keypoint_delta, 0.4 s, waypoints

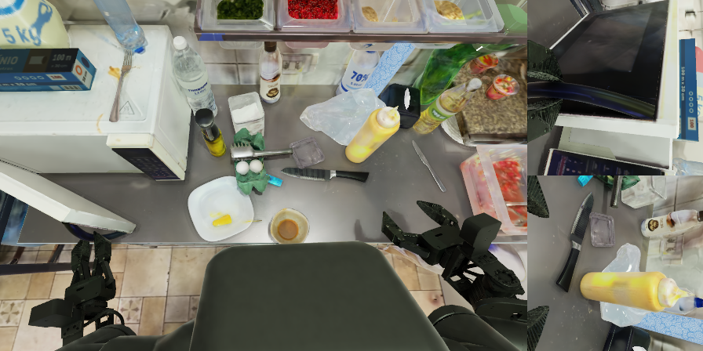R 349 621 137, -25 58 77, 96 3 29, 95. L -434 648 54, -36 25 90, 93 -1 37, 20. Camera 813, 1 95 32, 100 -1 0

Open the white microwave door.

L438502424481504491517504505
